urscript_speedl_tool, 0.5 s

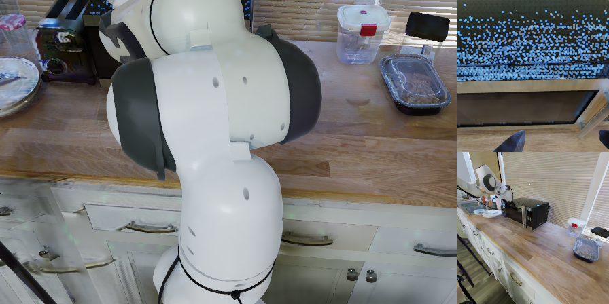R -138 571 947, 5 82 58, 100 0 -9, 83. Camera 833, 0 72 69, 100 0 0

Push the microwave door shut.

speedl(in_tool([-0.003, 0.000, -0.001, 0.00, 0.00, 0.00]), a=5)
rq_move(0)
